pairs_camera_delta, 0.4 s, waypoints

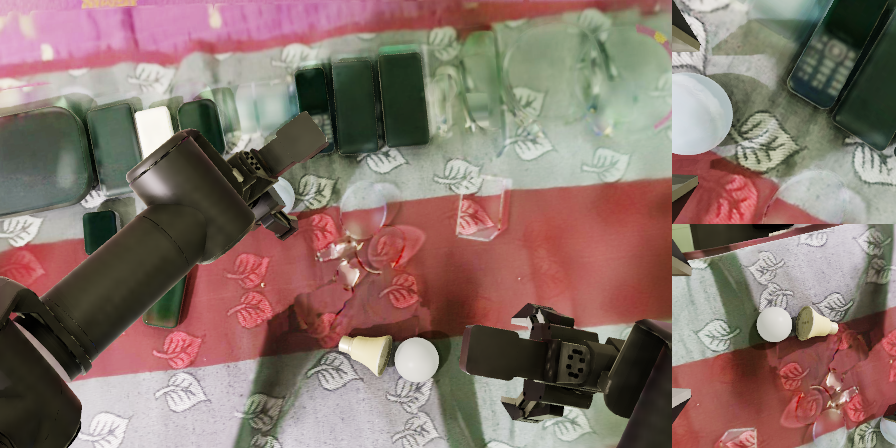R 205 155 930, -24 11 96, 16 -97 16, 82. L -91 -37 1129, 20 2 98, 59 80 -13, 85. Camera 1130, 0 -16 -99

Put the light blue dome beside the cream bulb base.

R: position x=+0 y=-1 z=+0 rotation rx=-0.1 ry=-0.2 rz=+0.3 grip=-1 | L: position x=+1 y=+0 z=+9 grip=-68
